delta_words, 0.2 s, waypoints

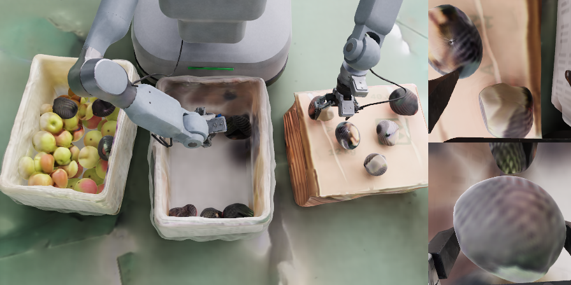R 6 1731 685, 14 91 39, 18 36 -91, 87. L 404 1616 666, -11 95 -30, -99 -13 -5, 101. Camera 1924, 2 94 34, 100 -2 0

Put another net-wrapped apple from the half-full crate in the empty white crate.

R right 5 down 36 away 13 tipaway 1 cw 2 tipleft 1 close 11 L right 35 up 6 away 15 tipaway 2 ccw 4 tipright 2 open 1
